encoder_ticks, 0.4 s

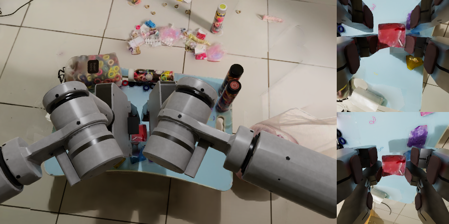R joints 139 -101 15 54 41 -69 -30, 535 -24 71, 17 18 -97, -99 0 -17, 74. L joints -114 -106 151 -64 -9 75 28, 533 13 70, 19 -17 -97, -98 0 -19, 51. Torso joints 29. Base. Camera 276 -35 884, 37 -6 -93, -4 -100 5
3630,904,2218,2664,2510,1263,1711,74,750,847,3765,1325,1942,2904,2365,51,29,0,0,2048

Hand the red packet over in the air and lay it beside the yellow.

3630,910,2219,2673,2510,1261,1711,101,750,847,3765,1325,1942,2904,2365,50,29,0,0,2048
